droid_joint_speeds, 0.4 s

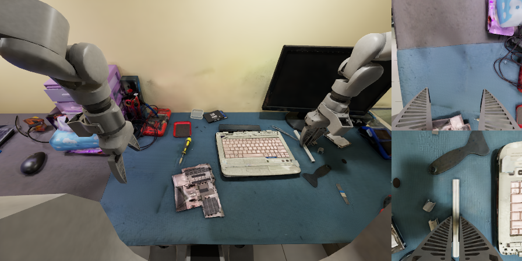R joints 41 -53 -147 -68 -58 60 1, 338 -465 18, 0 0 -100, 2 100 0, 13. L joints -76 60 157 -146 132 -53 38, 171 245 116, 0 0 -100, 100 -9 0, 114. Base. Head 0 44. Camera -119 24 571, 70 0 -72, 0 -100 -1

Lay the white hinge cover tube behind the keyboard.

[0.09, -0.05, 0.00, -0.06, 0.00, 0.07, 0.04, 0.92, 0.00, 0.00, 0.00, 0.00, 0.00, 0.00, 0.00, 0.04, 0.000, 0.000, 0.000, 0.00, 0.00]
